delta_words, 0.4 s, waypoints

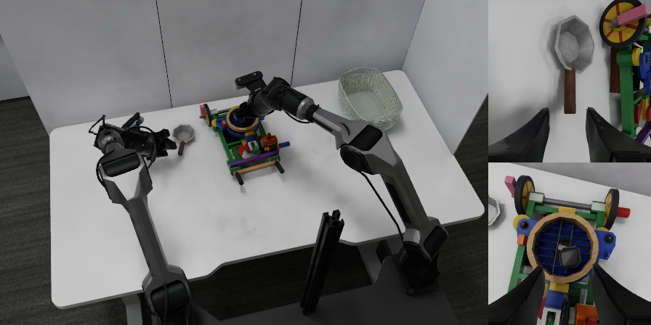R 21 1083 955, -26 85 47, 87 0 48, 41. L -221 1175 894, 60 71 38, 72 -68 13, 32. Camera 1231, 0 81 58, 100 0 0

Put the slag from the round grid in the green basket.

R left 1 down 4 away 3 tipaway 0 open 1 L right 0 tipaway 0 open 1
